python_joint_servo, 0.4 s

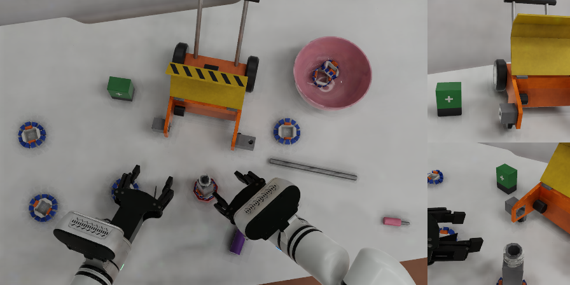R joints -6 110 -142 -107 -6 42 25, 296 -45 79, 58 41 -71, 57 -82 0, 48. L joints 16 -112 132 79 4 8 -20, 336 95 68, 76 -46 -45, -48 -87 7, 58. Camera 152 9 975, 25 -4 -97, -15 -99 0
right.servo_j([-0.107, 1.925, -2.484, -1.867, -0.105, 0.726, 0.442])
right.gripper.move(0.048)
left.servo_j([0.276, -1.952, 2.302, 1.386, 0.074, 0.146, -0.351])
left.gripper.move(0.058)

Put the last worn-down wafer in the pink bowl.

right.servo_j([-0.050, 2.011, -2.506, -1.671, -0.129, 0.620, 0.435])
left.servo_j([0.421, -2.184, 2.164, 1.471, 0.133, -0.042, -0.275])
left.gripper.move(0.059)
